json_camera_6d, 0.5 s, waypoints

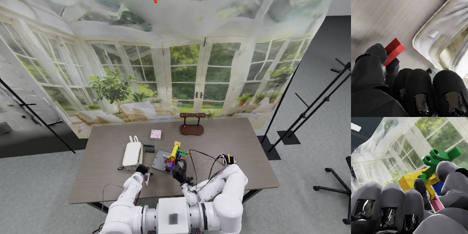R 38 302 1095, 30 -95 11, 94 27 -21, 33, tips -21 -129 207, -9 -165 201, -10 -118 108, 4 -116 106, 15 -113 97. L -246 444 1231, -1 65 76, 9 -75 65, 10, tips -7 147 194, 0 152 179, -8 128 111, 4 125 96, 20 119 86. Camera 1268, -1 -65 -76
{"right": {"position": [0.038, 0.302, 1.095], "rotation": [-0.168, -0.171, -0.971, 0.939, 0.271, -0.210], "gripper": 0.033, "thumb": [-0.021, -0.129, 0.207], "index": [-0.009, -0.165, 0.201], "middle": [-0.010, -0.118, 0.108], "ring": [0.004, -0.116, 0.106], "little": [0.015, -0.113, 0.097]}, "left": {"position": [-0.246, 0.444, 1.231], "rotation": [-0.996, -0.078, 0.050, 0.092, -0.752, 0.653], "gripper": 0.010, "thumb": [-0.007, 0.147, 0.194], "index": [0.000, 0.152, 0.179], "middle": [-0.008, 0.128, 0.111], "ring": [0.004, 0.125, 0.096], "little": [0.020, 0.119, 0.086]}}

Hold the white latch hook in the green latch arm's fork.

{"right": {"position": [0.038, 0.303, 1.095], "rotation": [-0.167, -0.172, -0.971, 0.940, 0.270, -0.209], "gripper": 0.035, "thumb": [-0.021, -0.129, 0.207], "index": [-0.009, -0.165, 0.201], "middle": [-0.010, -0.118, 0.108], "ring": [0.004, -0.116, 0.107], "little": [0.015, -0.113, 0.096]}, "left": {"position": [-0.242, 0.436, 1.240], "rotation": [-0.898, -0.340, 0.280, 0.440, -0.679, 0.587], "gripper": 0.000, "thumb": [-0.007, 0.147, 0.194], "index": [0.000, 0.152, 0.179], "middle": [-0.008, 0.128, 0.111], "ring": [0.004, 0.125, 0.096], "little": [0.020, 0.119, 0.086]}}
